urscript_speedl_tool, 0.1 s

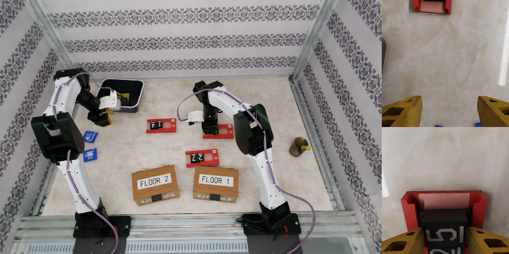R 58 859 570, 1 100 -1, 1 1 100, 34. L -357 760 564, 37 93 3, 11 -1 -99, 46. Camera 893, -2 83 56, 100 3 0

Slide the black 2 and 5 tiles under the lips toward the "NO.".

speedl(in_tool([0.005, -0.003, -0.016, -0.02, 0.02, 0.00]), a=5) # right
rq_move(118) # right
speedl(in_tool([0.000, 0.000, 0.000, 0.00, 0.00, 0.00]), a=5) # left
rq_move(129) # left
